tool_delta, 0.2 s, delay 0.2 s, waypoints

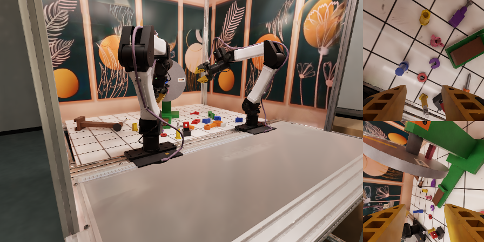R 99 56 1234, -91 41 0, 38 85 38, 47. L -125 162 925, -23 94 24, 46 -11 88, 42. Camera 328, 0 26 96, 100 0 0

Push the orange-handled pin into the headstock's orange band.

R436529487475495484499 L488460509515493496500
